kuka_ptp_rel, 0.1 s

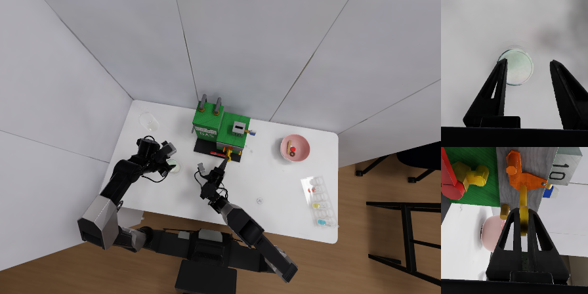R joints 56 142 -73 -71 -75 -94, 414 -17 124, 94 -34 -3, 3 2 100, 7. L joints -10 105 -88 49 -13 28, 356 228 162, 33 -29 -90, -66 -75 1, 45. Camera 235 -16 952, 27 4 -96, 16 -99 0

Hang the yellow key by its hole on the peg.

R: PTP_REL {A1 1.18, A2 -3.24, A3 -0.25, A4 13.26, A5 -0.17, A6 7.86}
R: GRIP(0.0)
L: PTP_REL {A1 -0.43, A2 1.00, A3 -2.03, A4 1.02, A5 -0.79, A6 3.82}
L: GRIP(44.1)
